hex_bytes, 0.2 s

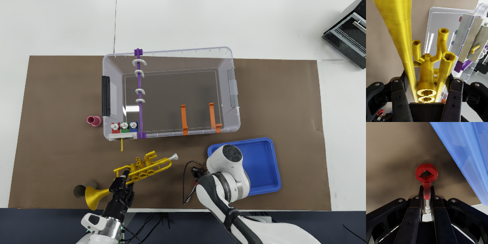R 86 872 -176, -25 87 -43, 86 0 -51, 12. L -210 721 -130, 13 65 75, -20 -72 66, 57. Camera 891, 1 99 13, 100 -1 0

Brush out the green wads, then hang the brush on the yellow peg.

74E8006BB8057FD7FAFFA800800800800800800D1C
